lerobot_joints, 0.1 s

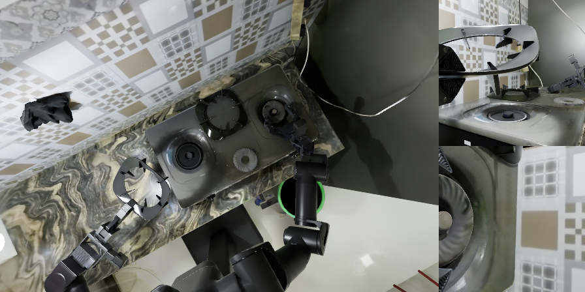R joints 18 -31 -36 -78 -25 7 37, 400 -632 168, 91 -2 -40, -1 -100 1, 103. L joints 10 35 5 -104 -57 -66 -1, 339 89 293, 36 -93 -6, -2 5 -100, 7. Camera 290 -283 1146, 9 -5 -100, -50 -87 -1
{"right_j1.pos": 18.4, "right_j2.pos": -31.5, "right_j3.pos": -36.3, "right_j4.pos": -78.5, "right_j5.pos": -25.3, "right_j6.pos": 6.5, "right_j7.pos": 37.4, "right_grip.pos": 100, "left_j1.pos": 10.1, "left_j2.pos": 35.1, "left_j3.pos": 5.3, "left_j4.pos": -104.0, "left_j5.pos": -56.8, "left_j6.pos": -65.9, "left_j7.pos": -1.4, "left_grip.pos": 7}

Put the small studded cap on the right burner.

{"right_j1.pos": 18.2, "right_j2.pos": -31.7, "right_j3.pos": -36.2, "right_j4.pos": -77.9, "right_j5.pos": -25.3, "right_j6.pos": 6.2, "right_j7.pos": 37.9, "right_grip.pos": 100, "left_j1.pos": 10.1, "left_j2.pos": 35.1, "left_j3.pos": 5.3, "left_j4.pos": -104.0, "left_j5.pos": -56.8, "left_j6.pos": -65.9, "left_j7.pos": -1.4, "left_grip.pos": 0}
